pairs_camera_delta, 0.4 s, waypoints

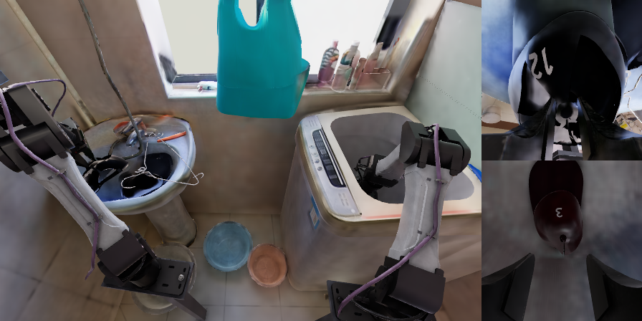R 493 180 868, 15 40 91, 97 13 -21, 60. L -508 7 687, 12 50 86, 80 -56 21, 24. Camera 1034, -3 -69 -73

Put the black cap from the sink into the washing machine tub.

R: position x=-6 y=-24 z=-23 rotation rx=-0.8 ry=-2.3 rz=+3.3 grip=+1 | L: position x=+5 y=+1 z=-16 rotation rx=-2.5 ry=+1.4 rz=-0.5 grip=-24
